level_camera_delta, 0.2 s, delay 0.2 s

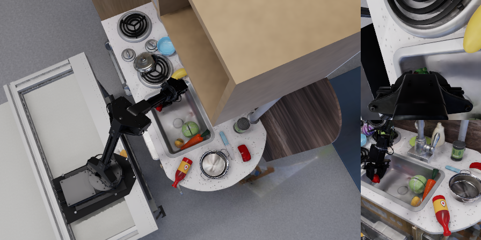R -76 989 296, -49 87 -11, 85 50 17, 26. Camera 1060, 0 97 23, 100 0 0

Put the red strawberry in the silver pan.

R509467500501500497474
